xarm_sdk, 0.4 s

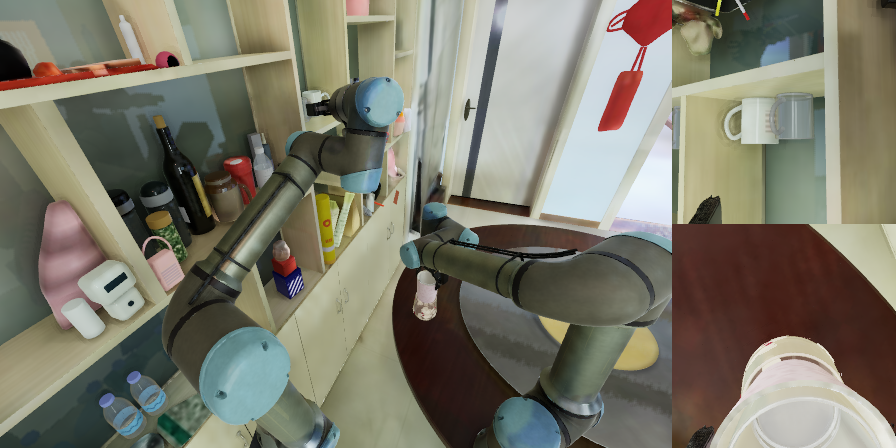R 477 -141 180, 0 -1 -100, 69 72 -1, 83. L 431 159 828, 87 46 -17, -47 89 0, 87. Camera -338 -2 977, 82 19 -55, 17 -98 -9
right.set_servo_cartesian([476.8, -141.2, 179.9, -179.6, 0.1, 136.2])
right.set_gripper_position(808)
left.set_servo_cartesian([431.0, 158.8, 828.3, 178.4, 80.0, -153.9])
left.set_gripper_position(844)

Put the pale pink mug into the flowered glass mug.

right.set_servo_cartesian([477.3, -140.9, 174.7, -179.6, 0.1, 136.2])
right.set_gripper_position(414)
left.set_servo_cartesian([431.0, 158.9, 828.4, 178.3, 80.0, -153.9])
left.set_gripper_position(850)
